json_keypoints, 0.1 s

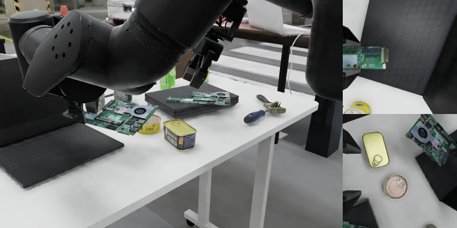R 418 -74 154, 20 37 -91, 87 -49 0, 61. L 492 207 114, 11 -18 -98, 35 -91 21, 36. Camera -190 567 413, 68 -63 -37, -68 -73 0
{"right": {"points": [393.6, -117.9, 262.9, 382.6, -53.9, 154.2, 453.3, -93.2, 154.0]}, "left": {"points": [478.1, 228.3, 230.9, 501.6, 181.5, 119.3, 481.9, 232.9, 107.8]}}

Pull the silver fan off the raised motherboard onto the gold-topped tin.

{"right": {"points": [402.7, -81.5, 263.3, 391.2, -16.3, 155.4, 461.3, -56.2, 154.0]}, "left": {"points": [466.9, 215.4, 230.2, 487.9, 183.3, 114.8, 467.5, 216.7, 108.6]}}
